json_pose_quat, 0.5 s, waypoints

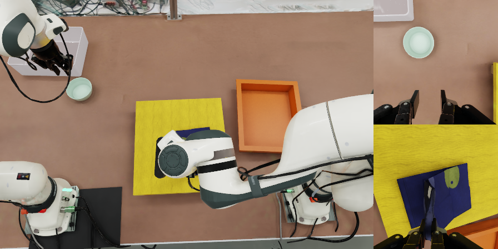R 84 -53 225, 28 -16 -95, 95 -8 30, 12. L 400 418 312, 0 1 -100, -9 -100 -1, 36. Camera -159 -10 1099, 39 -2 -92, -4 -100 1
{"right": {"position": [0.084, -0.053, 0.225], "rotation": [0.157, 0.733, 0.660, 0.052], "gripper": 0.012}, "left": {"position": [0.400, 0.418, 0.312], "rotation": [0.003, -0.999, 0.044, -0.001], "gripper": 0.036}}

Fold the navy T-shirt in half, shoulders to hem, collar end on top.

{"right": {"position": [0.037, -0.051, 0.171], "rotation": [0.188, 0.730, 0.649, 0.103], "gripper": 0.000}}
